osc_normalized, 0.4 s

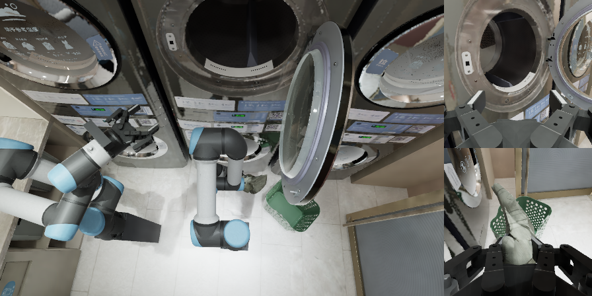R 338 -371 667, -7 -82 -57, -100 9 0, 24. L 289 -8 1517, 77 -64 -9, -64 -77 0, 85. Camera -64 -263 2198, 37 3 -93, 8 -100 0

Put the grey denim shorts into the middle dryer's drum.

[0.020, 0.006, 0.018, 0.004, -0.001, 0.003, 0.99, 0.000, 0.000, 0.000, 0.000, 0.000, 0.000, -1.00]
